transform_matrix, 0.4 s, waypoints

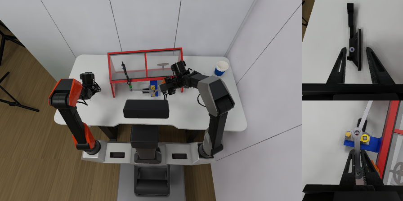R 320 -70 113, 17 66 -73, 80 34 49, 11. L 374 405 29, 66 41 -63, 29 -91 -29, 37. Camera -194 -37 892, 48 3 -87, 4 -100 -2
right matrix: -0.576 0.800 0.167 0.320 0.666 0.340 0.664 -0.070 0.475 0.494 -0.729 0.113; gripper: 0.011
left matrix: 0.694 0.286 0.661 0.374 -0.009 -0.914 0.406 0.405 0.720 -0.288 -0.631 0.029; gripper: 0.037

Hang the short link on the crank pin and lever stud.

right matrix: -0.571 0.805 0.161 0.325 0.671 0.345 0.657 -0.070 0.473 0.483 -0.737 0.104; gripper: 0.000
left matrix: 0.691 0.287 0.664 0.374 -0.008 -0.915 0.404 0.405 0.723 -0.284 -0.629 0.029; gripper: 0.038
